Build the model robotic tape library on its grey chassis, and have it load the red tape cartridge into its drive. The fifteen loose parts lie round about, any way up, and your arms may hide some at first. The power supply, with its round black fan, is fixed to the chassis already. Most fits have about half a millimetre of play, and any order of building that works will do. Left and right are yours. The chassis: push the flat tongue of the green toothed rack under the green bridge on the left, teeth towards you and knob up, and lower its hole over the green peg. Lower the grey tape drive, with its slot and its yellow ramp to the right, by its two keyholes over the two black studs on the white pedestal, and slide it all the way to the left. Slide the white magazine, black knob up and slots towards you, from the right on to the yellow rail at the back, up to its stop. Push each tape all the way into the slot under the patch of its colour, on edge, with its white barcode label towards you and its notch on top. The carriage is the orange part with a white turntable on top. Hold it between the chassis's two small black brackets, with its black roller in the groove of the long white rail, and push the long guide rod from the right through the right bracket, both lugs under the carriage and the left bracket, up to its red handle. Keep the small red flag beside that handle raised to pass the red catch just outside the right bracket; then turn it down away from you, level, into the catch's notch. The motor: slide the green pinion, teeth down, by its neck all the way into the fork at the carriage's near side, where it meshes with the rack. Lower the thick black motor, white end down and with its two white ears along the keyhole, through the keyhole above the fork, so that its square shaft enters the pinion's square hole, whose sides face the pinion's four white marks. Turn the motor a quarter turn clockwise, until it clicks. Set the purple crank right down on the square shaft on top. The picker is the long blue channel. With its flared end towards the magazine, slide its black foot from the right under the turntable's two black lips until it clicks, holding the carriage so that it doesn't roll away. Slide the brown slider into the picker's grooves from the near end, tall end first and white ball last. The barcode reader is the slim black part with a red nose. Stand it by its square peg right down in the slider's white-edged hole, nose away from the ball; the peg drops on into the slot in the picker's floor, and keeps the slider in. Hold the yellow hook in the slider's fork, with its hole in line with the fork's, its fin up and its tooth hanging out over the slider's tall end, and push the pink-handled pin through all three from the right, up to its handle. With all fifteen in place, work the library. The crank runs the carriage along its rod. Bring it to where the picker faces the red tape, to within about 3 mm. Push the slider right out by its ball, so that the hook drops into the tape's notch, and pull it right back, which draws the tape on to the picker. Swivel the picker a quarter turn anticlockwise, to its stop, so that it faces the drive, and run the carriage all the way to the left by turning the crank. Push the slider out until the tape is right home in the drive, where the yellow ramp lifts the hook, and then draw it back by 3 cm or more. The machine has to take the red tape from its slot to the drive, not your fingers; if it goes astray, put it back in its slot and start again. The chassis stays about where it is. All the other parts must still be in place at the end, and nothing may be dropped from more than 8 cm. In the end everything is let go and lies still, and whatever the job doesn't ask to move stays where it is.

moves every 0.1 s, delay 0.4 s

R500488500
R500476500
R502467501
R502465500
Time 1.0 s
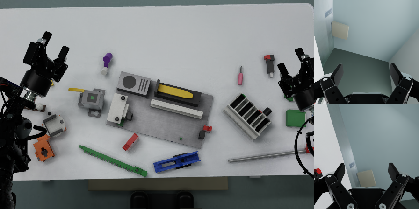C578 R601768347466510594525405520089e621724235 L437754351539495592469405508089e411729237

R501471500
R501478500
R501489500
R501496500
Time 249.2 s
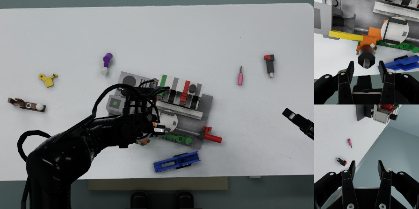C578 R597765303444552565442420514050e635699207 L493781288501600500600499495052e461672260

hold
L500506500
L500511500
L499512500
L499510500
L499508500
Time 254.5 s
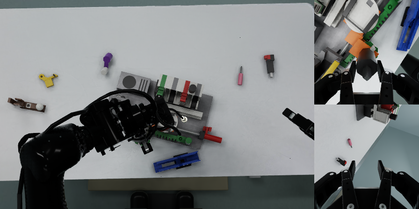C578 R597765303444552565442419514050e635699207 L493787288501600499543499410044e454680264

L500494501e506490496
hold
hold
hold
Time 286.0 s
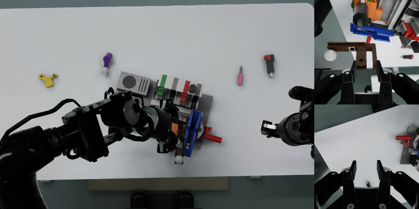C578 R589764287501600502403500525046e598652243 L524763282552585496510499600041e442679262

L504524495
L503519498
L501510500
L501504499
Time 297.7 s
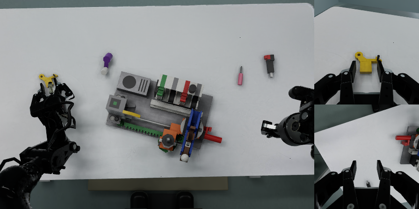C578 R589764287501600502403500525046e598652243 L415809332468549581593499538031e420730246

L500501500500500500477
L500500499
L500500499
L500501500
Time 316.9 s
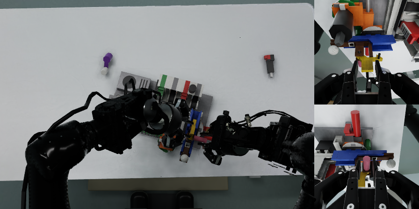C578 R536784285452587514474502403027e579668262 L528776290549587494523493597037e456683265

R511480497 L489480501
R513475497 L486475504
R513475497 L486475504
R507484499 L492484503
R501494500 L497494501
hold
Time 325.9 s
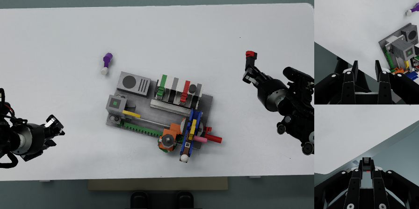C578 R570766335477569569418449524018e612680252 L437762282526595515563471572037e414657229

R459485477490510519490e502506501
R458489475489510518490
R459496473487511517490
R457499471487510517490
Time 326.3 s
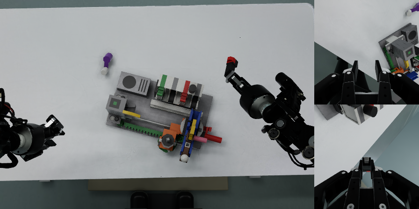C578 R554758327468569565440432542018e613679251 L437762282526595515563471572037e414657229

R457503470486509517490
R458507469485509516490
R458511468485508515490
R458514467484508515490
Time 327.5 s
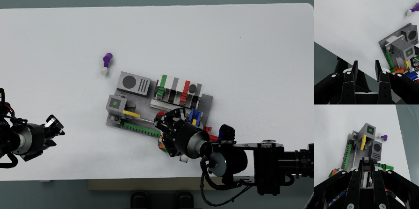C578 R504768291443573538512461591018e598701263 L437762282526595515563471572037e414657229

R475535473487502507490
R481538475488501505490
R487535484492501503490
R492532490495501502490
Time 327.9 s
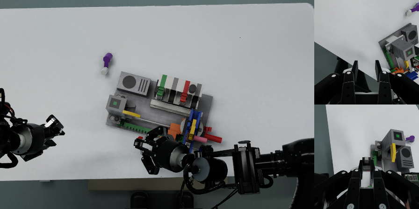C578 R490781277435572525522487597018e590712264 L437762282526595515563471572037e414657229

R497525495
R499520497
R499510499
R499504499
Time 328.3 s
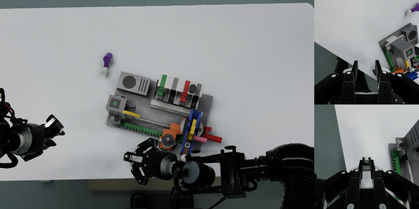C578 R485795270431571517524500597018e585722263 L437762282526595515563471572037e414657229

hold
hold
hold
hold
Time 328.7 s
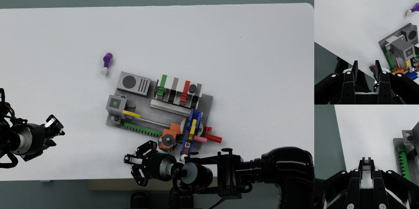C578 R485800270431571517524501597018e584725261 L437762282526595515563471572037e414657229

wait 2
R500503499
R500506499
R500506499
R500505500
R500506500
R501506499
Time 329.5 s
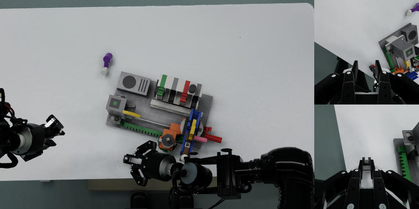C578 R484801269431570517524501597018e583726261 L437762282526595515563471572037e414657229

R500503499
hold
hold
hold
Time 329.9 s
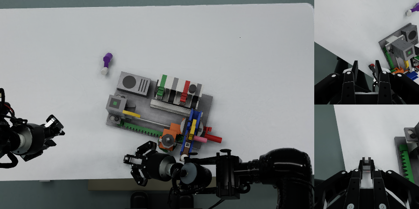C578 R484803269431571517524501597018e583727261 L437762282526595515563471572037e414657229

hold
R500500500499499500515
R500500500499499500515
R501500502500500499512
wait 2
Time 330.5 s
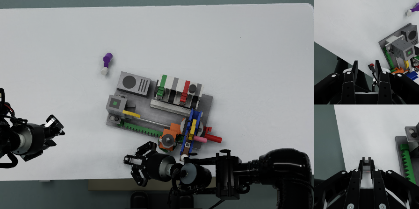C578 R484804269431571515523502597019e583727260 L437762282526595515563471572037e414657229

hold
hold
R508492498
R515484496
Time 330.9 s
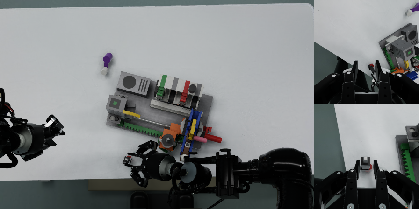C578 R484804269431571516524501597032e584726261 L437762282526595515563471572037e414657229

R520481497
R520481498
R513489500
R505496501
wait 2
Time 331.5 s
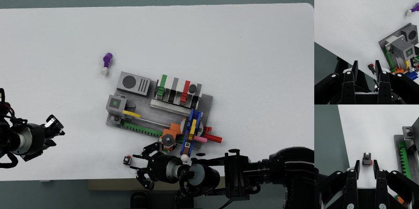C578 R491797267431571515523502597032e589723261 L437762282526595515563471572037e414657229

hold
hold
hold
hold
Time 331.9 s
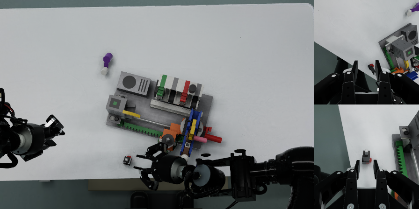C578 R492796267431571515523502597032e592720261 L437762282526595515563471572037e414657230

R504489503501500500500 L506505499498499498500
R508478506503499499500 L512510497496497496500
R516463514505497497500 L521520493491494492500
R523453519506496496500 L527526491487492490500
R530449526508496496500 L529531488485492489500e514519536
R535452528509495495500 L530533487485492488500
R540455532509495494500e527442487 L531533488484492488500
R542456534509496494500e525444481 L532533487484491488500
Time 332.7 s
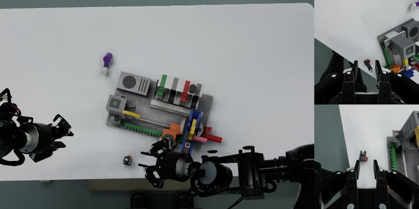C578 R498782271434573516519496598032e598710261 L446768280536593508553473580037e417661237

R545459535509497493500 L530533487485492489500
R547462535509497493500 L529531486485493489500
R551466535508497493500 L525527488487494491500
R553468534508497494500 L522525489488494492500
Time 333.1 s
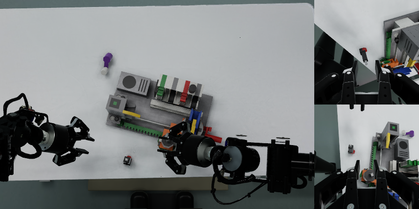C578 R514764281438577518510485598032e608690257 L459780277553585495537482591037e421672250

R556474532507498494500 L519521491491495494500
R559478529506498493500e513484474 L517520491494497495500
R562485525505499493500e508480476 L515515493497499497500
R564489523506499493500 L511513494
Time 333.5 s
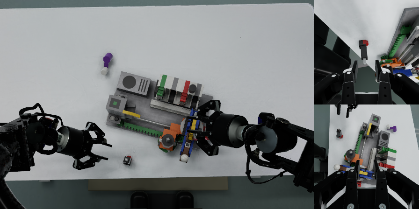C578 R534750294445581522500474596032e617677246 L470790274565574487525495597037e424686257

R565498516505498493500 L506507497
R566502513505498492500 L502503498
R561514505503499492500
R556524499501499494500
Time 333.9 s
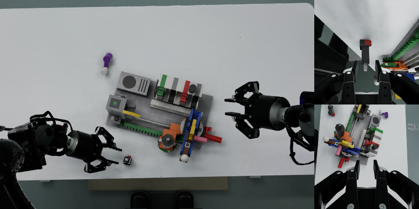C578 R559745302452584525494468595032e620670237 L476796271569571485522499597037e425694259

R547532493500500497500e504505500
R539535491499501497500e500503504
R527532491499500497500 Le505499502
R519529493 Le505499502
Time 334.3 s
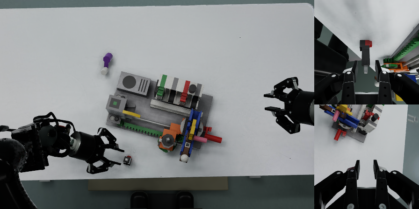C578 R584750305460587528487465593032e619663232 L476797271569571484523499597037e426695260

R514524493498500499500
R511519495e494500511
R506510497e493497508
R503504498
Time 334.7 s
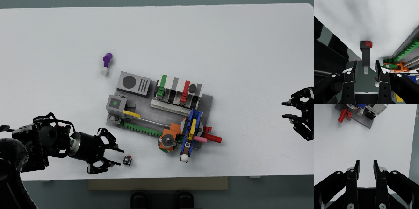C578 R596763302462588528487465593032e620666233 L476797271569571484523500597037e427695260

hold
hold
hold
L505506498
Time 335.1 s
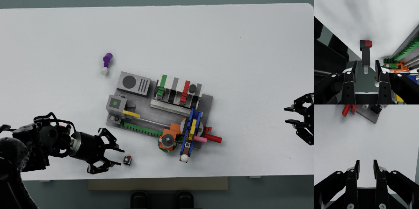C578 R598767300462589527487466593032e619667236 L476797271569571484523499597037e427695260

L509510497500501500500
L510511494
L509510496
L507508496
L504505497
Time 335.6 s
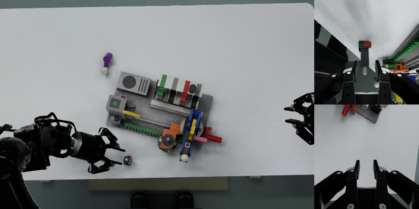C578 R598767300463589527486466593032e619667236 L478799271569571484523499597037e428696261

L503504498
L504505498
L505506498500501500500
L505506497
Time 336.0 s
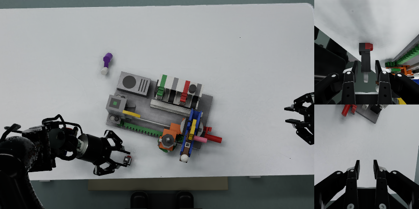C578 R599767300463589527486466593032e619667236 L481802269569571484523499597037e430699262

L504504498
L502502498499500501463
L500501499499500501463
L500500499500501500477
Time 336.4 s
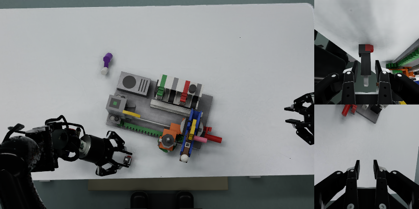C578 R599767300463589527486466593032e619667236 L483804269569571484524499597037e431700262

L501500499500500500482
L501500499500500500482
L500500499500500500482
hold
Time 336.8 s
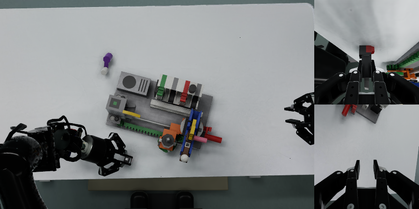C578 R599767300463589527486466593032e619667236 L483804269568571483524500597019e432700262

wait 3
L500490500
L500479500
L499470502
L498466502
L499478502
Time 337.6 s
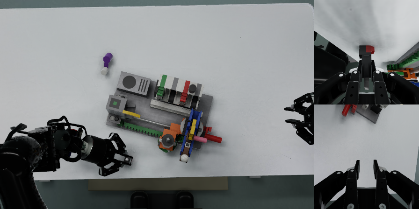C578 R599767300463589527486466593032e619667236 L483803268568571483524500597019e431698262

L499492502
hold
hold
hold
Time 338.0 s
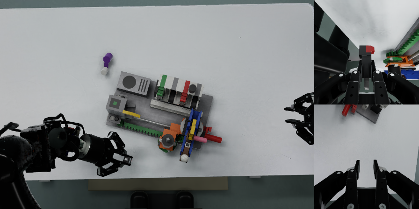C578 R599767300463589527486466593032e619667236 L483792269568571483525499597019e430690261

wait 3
L507492501498498498490
L514483502497496496490
L526469503497493494490
L534460504496491493490
Re492494505 L539456505494490491490
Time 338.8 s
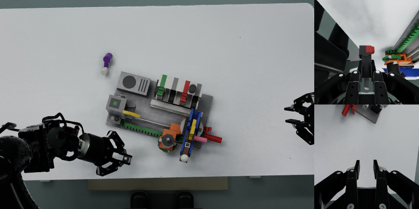C578 R599767300463589527486466593032e619667236 L484791269569570484523500597019e429687260

Re491493506 L539457506493488490490
R492496500501500503505 L537458506491487490490
R484493498501500508505 L536458507490487490490
R472489494501500516500 L534458508490488490490
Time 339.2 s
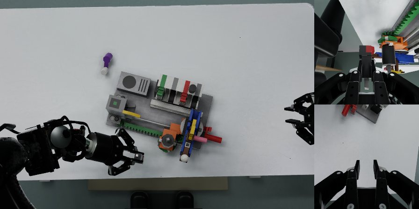C578 R599768300462589527487467593032e619667236 L497776270578562489509506599019e429682259

R463486493502501521500 L532458508489488489490e490498494
R460486491501501523500 L528459510487487489490e487503494
R459485491501501524500 L524461513486486488490
R459485491501501524500 L520463515485486488490
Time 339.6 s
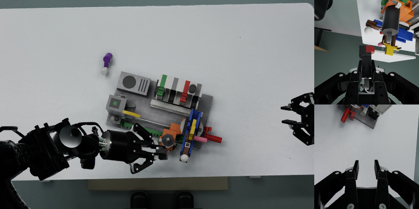C578 R591764300452583528490463592036e619667236 L512759273587549497491521597019e427677256

R459486490501501525500 L517465515483486487490
R459486491501501525500 L511468518482486486490e486516497
R460488490500501524500 L506472519482487485490e483522496
R458487490500500524500e504527509 L496479524480487484490
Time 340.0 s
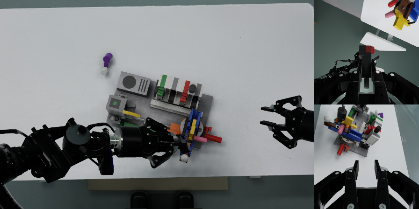C578 R573758298427561531504458591036e622671235 L523742278594534507478544587019e423678255

R458488488499500524500e504532509 L490485525480487483490
R462489489499502524500 L481492525482488482490e480534491
R461491489498500523500 L475498523483490482490e478540488
R464492490498500521500 L469509522485490485490
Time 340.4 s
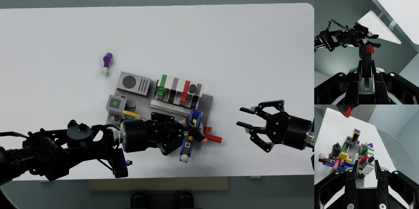C578 R554750296410530532518458589036e624680238 L526730286597517518475572565019e418685253

R470495491498501519500 L470512518488492487490
R471498495497500513500 L475515513492495489490
R472499500497500508500 L479518510494496492490e492531489
R476499503498500504500e494517505 L486517505495497495490e493529488
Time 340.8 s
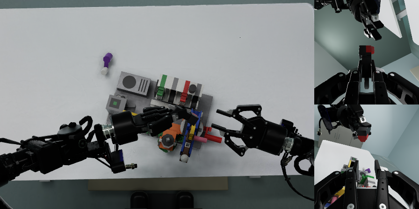C578 R538742293406499533531462587036e624693241 L518727295595498531488590543019e412697250

R481500502498499502500e496515502 L488515504496497496490
R491502500497500502500 L493509502498499498490
R496503499497500501500 L499503501
R498503499
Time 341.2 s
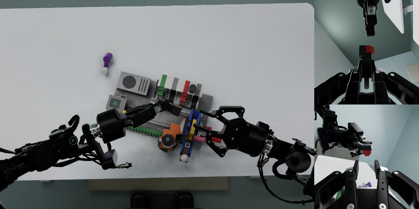C578 R527740294406488533535465587036e623704243 L510733299593490536497594534019e409706247

R497502498
R497501498
R498501497
R498500498
